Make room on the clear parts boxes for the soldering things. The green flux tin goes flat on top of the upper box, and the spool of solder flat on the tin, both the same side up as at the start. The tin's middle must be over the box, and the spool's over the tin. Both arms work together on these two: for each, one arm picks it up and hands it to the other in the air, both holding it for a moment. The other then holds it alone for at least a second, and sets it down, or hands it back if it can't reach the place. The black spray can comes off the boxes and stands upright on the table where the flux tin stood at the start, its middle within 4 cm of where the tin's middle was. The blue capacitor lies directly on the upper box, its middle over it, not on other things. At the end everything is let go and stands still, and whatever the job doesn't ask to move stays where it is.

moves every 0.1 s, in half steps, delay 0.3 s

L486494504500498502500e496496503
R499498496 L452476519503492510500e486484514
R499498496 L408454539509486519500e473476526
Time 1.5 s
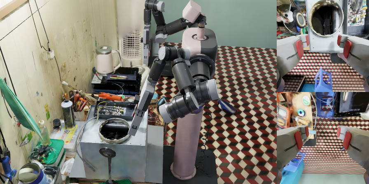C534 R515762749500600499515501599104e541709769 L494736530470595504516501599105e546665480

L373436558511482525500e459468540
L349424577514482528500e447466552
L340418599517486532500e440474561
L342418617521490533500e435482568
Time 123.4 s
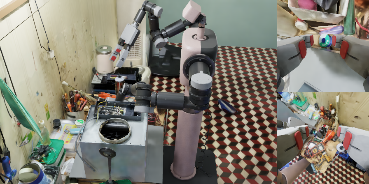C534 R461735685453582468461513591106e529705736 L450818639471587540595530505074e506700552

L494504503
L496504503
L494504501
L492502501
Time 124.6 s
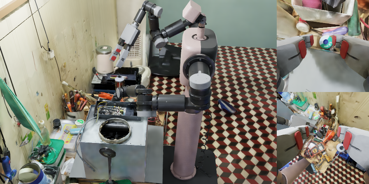C534 R461735685453582468461513591106e529705736 L445820638473586544596528505074e507706552

hold
L498500500
L498500500
L496502503
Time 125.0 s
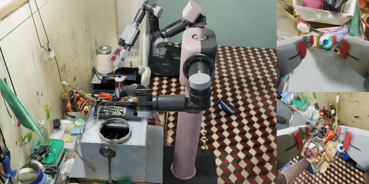C534 R461735685453582468461513591106e529705736 L444821638473586544596528505074e508707553

L496502503
L498502502
L496502501
hold
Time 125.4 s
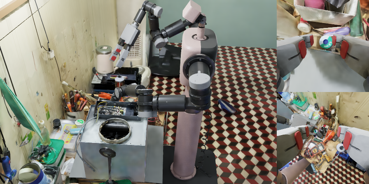C534 R461735685453582468461513591106e529705736 L444821639473586544596528505074e508708554

hold
hold
hold
hold
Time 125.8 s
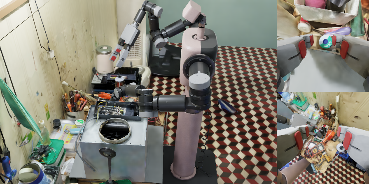C534 R461735685453582468461513591106e529705736 L443821639473586544596528505074e509708555

L498502500
L494504501
L494506501
L496506501
hold
L498502502
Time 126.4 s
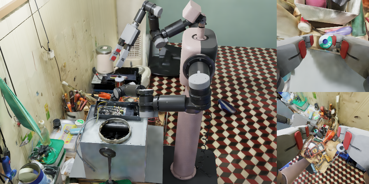C534 R461735685453582468461513591106e529705736 L442822638473586543596528505074e510709556

L498504500
L498504500
L496504501
L498504502
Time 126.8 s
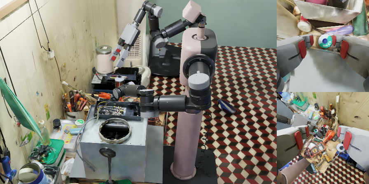C534 R461735685453582468461513591106e529705736 L442823638473586543596528505074e511711557

L498504502
hold
L498502502
L500504500
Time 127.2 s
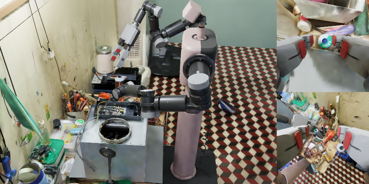C534 R461735685453582468461513591106e529705736 L441823638472586543596528505074e512712559

L500506502
L498506500
L500504502
hold
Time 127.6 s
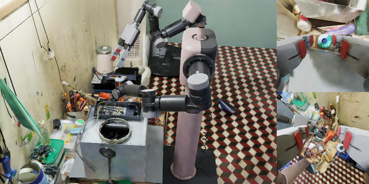C534 R461735685453582468461513591106e529705736 L440824639472586543596528505074e513713561

hold
hold
hold
hold
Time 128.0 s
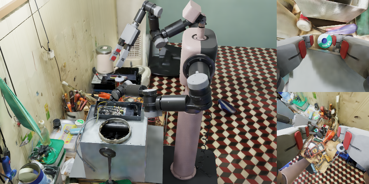C534 R461735685453582468461513591106e529705736 L440824639472586543596528505074e514714563

L502502502500500500495
L504504501500500500495
L505504503502498498500
L502502502
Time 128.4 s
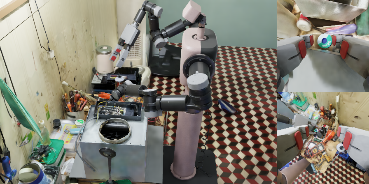C534 R461735685453582468461513591106e529705736 L440825639473586543596528505069e514715563

L502502502
L503504504500498500500
L503504504
L504502501500500498500
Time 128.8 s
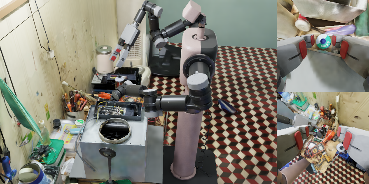C534 R461735685453582468461513591106e529705736 L441825639473586544596527506070e515715563

L504502499
L504502499501498496500
L506502499
L504502499
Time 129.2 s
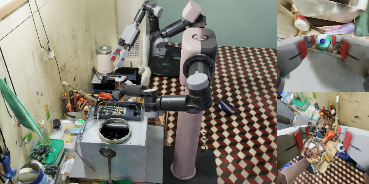C534 R461735685453582468461513591106e529705736 L442826639473586543596527507070e515715564

L504502501
L504502499500500498500
L506502499
L504500501
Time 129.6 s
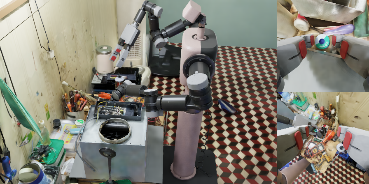C534 R461735685453582468461513591106e529705736 L442826640474586544596525508070e516716565

hold
Le505500509
Le506500511
Le506500511
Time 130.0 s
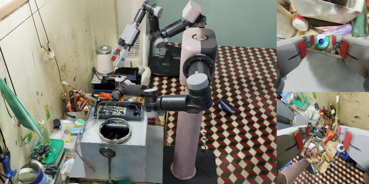C534 R461735685453582468461513591106e529705736 L443826640475586544597524508070e516715565

L502500500
L504502499
L504500499
L504500499500500498500
L504502499e505502507
L504502501
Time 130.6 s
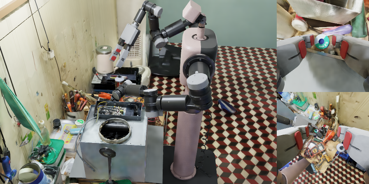C534 R461735685453582468461513591106e529705736 L444826640475586544597524507070e515715564

L504502499
L504502497
L502502500
Le510506513
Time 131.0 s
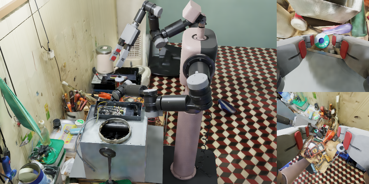C534 R461735685453582468461513591106e529705736 L445826640476587544597523507070e515715563

Le510506515
Le508502517
Le508500517
Le508502517
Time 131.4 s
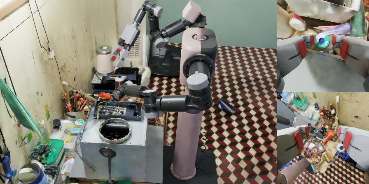C534 R461735685453582468461513591106e529705736 L445827640476587544597523507070e514715562

Le508502517
L500502502500500498491
L500504502500500498491
L503504504
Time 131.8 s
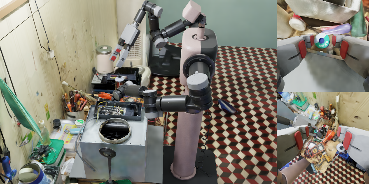C534 R461735685453582468461513591106e529705736 L445827640476587544597523507070e515716563

hold
hold
hold
hold
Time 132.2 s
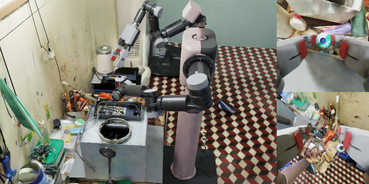C534 R461735685453582468461513591106e529705736 L445827640476586544597523508060e516716565

hold
L502502500500500500489
L502502500500500500489
hold
hold
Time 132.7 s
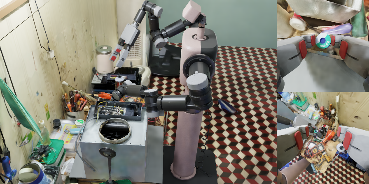C534 R461735685453582468461513591106e529705736 L445827640476586544597523508052e516716565

hold
hold
hold
hold
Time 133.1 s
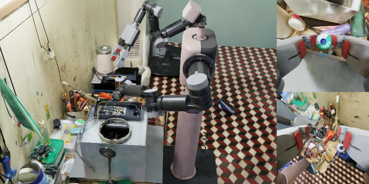C534 R461735685453582468461513591106e529705736 L445827640476587544597523508049e516716565

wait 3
L500496500
L500494500
L500494500
L500494498
L500492498
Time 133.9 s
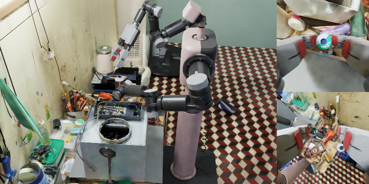C534 R461735685453582468461513591106e529705736 L446827641477587544597522508049e516716564

L498494498
Le503500506
Le505502509
Le505502509
